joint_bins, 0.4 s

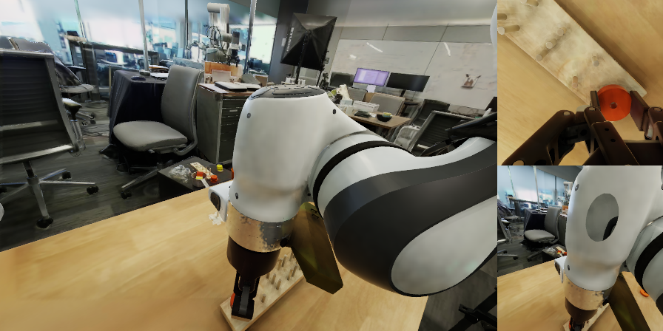R joints 18 44 21 -101 -24 141 8, 522 404 37, 1 0 -100, -69 72 -1, 35. Camera 380 560 399, 67 -60 -45, -61 -78 12

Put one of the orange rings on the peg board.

128 128 128 128 128 128 128 1
